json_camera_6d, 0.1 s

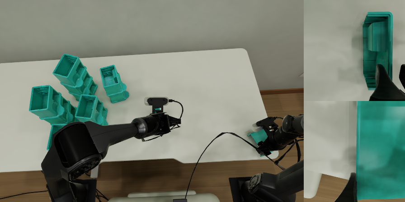R 492 195 791, 11 55 83, 92 -38 13, 79. L 31 82 788, 4 7 100, 100 -1 -4, 23. Camera 852, -4 -40 -91
{"right": {"position": [0.492, 0.195, 0.791], "rotation": [-0.385, -0.746, 0.543, 0.916, -0.380, 0.128], "gripper": 0.079}, "left": {"position": [0.031, 0.082, 0.788], "rotation": [-0.011, -0.998, 0.067, 0.999, -0.014, -0.035], "gripper": 0.023}}

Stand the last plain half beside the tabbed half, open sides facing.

{"right": {"position": [0.492, 0.195, 0.791], "rotation": [-0.386, -0.746, 0.543, 0.916, -0.381, 0.128], "gripper": 0.039}, "left": {"position": [0.033, 0.078, 0.782], "rotation": [-0.016, -0.998, 0.064, 0.999, -0.018, -0.035], "gripper": 0.024}}
